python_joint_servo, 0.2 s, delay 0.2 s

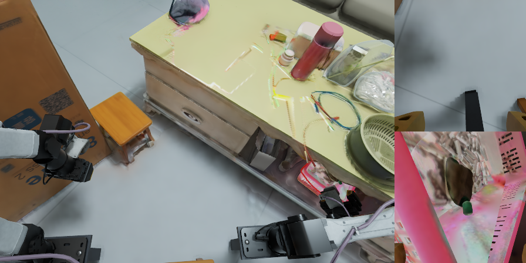R joints -86 170 63 71 -46 -92, 153 -706 233, 76 -51 -41, 6 -57 82, 75. L joints -3 97 32 -21 1 7, 224 288 374, 6 -1 -100, -17 -99 0, 51. Camera -11 -5 1069, 49 -13 -86, -6 -99 11
right.servo_j([-1.494, 2.971, 1.094, 1.240, -0.798, -1.606])
right.gripper.move(0.075)
left.servo_j([-0.045, 1.694, 0.557, -0.375, 0.017, 0.129])
left.gripper.move(0.051)

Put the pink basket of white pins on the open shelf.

right.servo_j([-1.548, 2.936, 1.019, 1.242, -0.841, -1.655])
left.gripper.move(0.052)
